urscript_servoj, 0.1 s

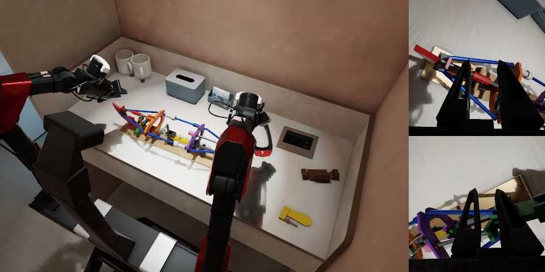R joints 15 118 -101 44 6 46, 425 -193 131, 47 23 -85, -38 -82 -43, 15. L joints -21 90 -68 26 10 -54, 340 248 190, 73 1 -68, 44 -77 46, 24. Camera -192 -428 854, 57 35 -74, 52 -85 0
servoj([0.2680, 2.0596, -1.7569, 0.7630, 0.1044, 0.8048]) # right
rq_move(216) # right
servoj([-0.3725, 1.5765, -1.1933, 0.4502, 0.1752, -0.9339]) # left
rq_move(195) # left

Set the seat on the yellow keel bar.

servoj([0.2168, 2.0591, -1.7277, 0.7516, 0.0257, 0.8000]) # right
rq_move(213) # right
servoj([-0.3247, 1.6145, -1.2943, 0.5409, 0.1585, -0.9315]) # left
